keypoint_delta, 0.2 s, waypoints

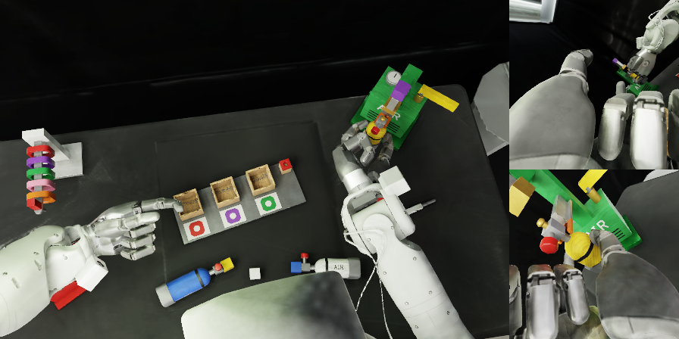R 251 878 391, 56 0 83, 83 0 -56, 37, tips -54 -72 200, -52 -119 200, -27 -76 100, -7 -79 93, 14 -82 85. L -156 798 191, 88 -46 -7, 45 80 39, 57, tips -52 63 198, -51 130 199, -26 77 98, -6 78 94, 16 80 88. Camera 1028, 0 94 33, 100 0 0

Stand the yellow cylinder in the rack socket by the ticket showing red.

R492500489532497479471497520t500500500i500500500 L500500500502503502498495499t500500500i500499500
